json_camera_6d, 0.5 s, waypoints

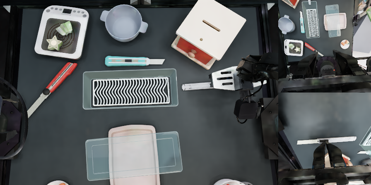R 268 -32 689, -4 13 99, -99 9 -5, 0. L -247 45 414, 41 15 90, 2 99 -17, 54. Camera 697, -1 -16 -99
{"right": {"position": [0.268, -0.032, 0.689], "rotation": [0.095, 0.987, -0.131, -0.995, 0.089, -0.051], "gripper": 0.000}, "left": {"position": [-0.247, 0.045, 0.414], "rotation": [0.911, -0.088, -0.403, 0.020, 0.985, -0.170], "gripper": 0.054}}

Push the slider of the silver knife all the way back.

{"right": {"position": [0.252, -0.026, 0.695], "rotation": [0.086, 0.985, -0.152, -0.996, 0.084, -0.015], "gripper": 0.000}, "left": {"position": [-0.247, 0.046, 0.414], "rotation": [0.910, -0.088, -0.404, 0.020, 0.985, -0.171], "gripper": 0.054}}
